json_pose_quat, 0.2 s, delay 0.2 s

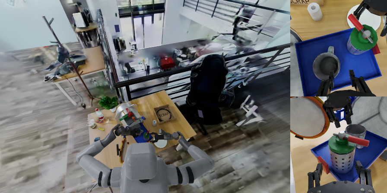R 355 -66 143, 8 96 -26, 100 -9 -1, 72. L 389 78 170, 22 -53 -82, -92 -39 1, 34. Camera -65 -12 1292, 65 0 -76, -2 -100 -1
{"right": {"position": [0.355, -0.066, 0.143], "rotation": [0.412, -0.588, -0.535, -0.445], "gripper": 0.072}, "left": {"position": [0.389, 0.078, 0.170], "rotation": [0.169, 0.796, -0.525, 0.250], "gripper": 0.034}}

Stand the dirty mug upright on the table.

{"right": {"position": [0.365, -0.066, 0.145], "rotation": [0.412, -0.583, -0.535, -0.452]}, "left": {"position": [0.390, 0.079, 0.168], "rotation": [0.164, 0.796, -0.526, 0.250]}}
